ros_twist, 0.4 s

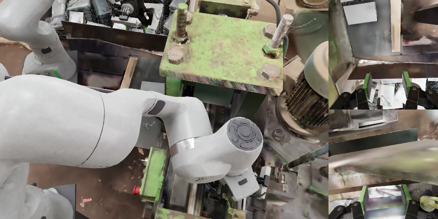R 525 -304 168, 1 0 -100, -46 -89 0, 62. L 352 284 224, 1 0 -100, -95 32 -1, 59. Camera 347 -490 974, 7 48 -87, 99 -14 0

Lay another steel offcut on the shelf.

right_twist: {linear: {x: 0.000, y: -0.001, z: 0.009}, angular: {x: 0.00, y: 0.00, z: 0.00}}
right_gripper: {position: 0.021}
left_twist: {linear: {x: 0.000, y: 0.000, z: 0.000}, angular: {x: 0.00, y: 0.00, z: 0.00}}
left_gripper: {position: 0.060}
